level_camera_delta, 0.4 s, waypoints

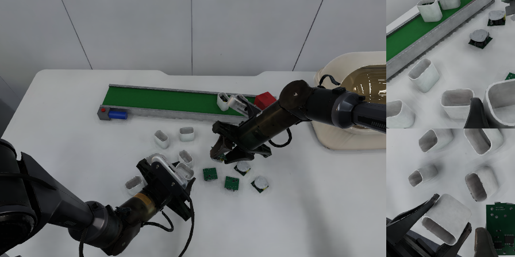R 69 524 294, -61 79 -7, 80 60 -3, 38. L -25 563 263, 53 44 72, 69 26 -67, 47. Camera 677, 0 82 58, 100 0 0

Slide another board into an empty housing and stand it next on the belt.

R490469474467521514462 L524502477504539504455
